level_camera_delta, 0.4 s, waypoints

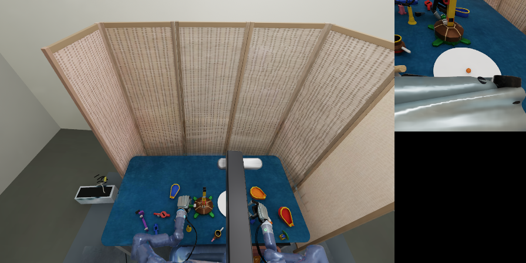R 350 1182 425, -80 49 33, 28 -18 94, 36, tips -34 80 132, -32 138 133, -28 83 92, -42 84 79, -72 97 93. L -52 1270 477, 49 87 0, 4 -2 100, 24, tips 17 82 123, 14 129 125, 15 85 84, 29 85 71, 58 99 87. Camera 1302, 0 72 70, 100 0 0

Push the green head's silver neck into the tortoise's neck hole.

R500500500500500500499t500500500i500500500 L506500500500500500476t500500500
